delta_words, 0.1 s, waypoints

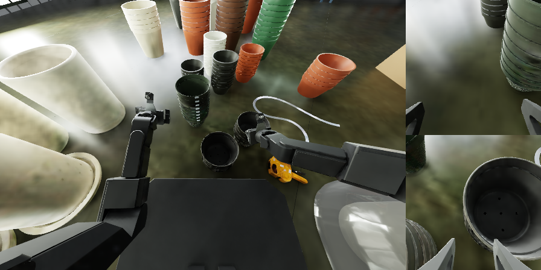R 252 519 321, -12 70 70, 98 -3 21, 40. L -235 438 396, -6 52 85, 99 14 -1, 99. Base. Camera 768, -1 86 50, 100 1 0

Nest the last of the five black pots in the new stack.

R left 13 down 2 near 12 ccw 2 tipleft 2 open 1 L right 1 down 1 tipnear 1 close 1 B500500500
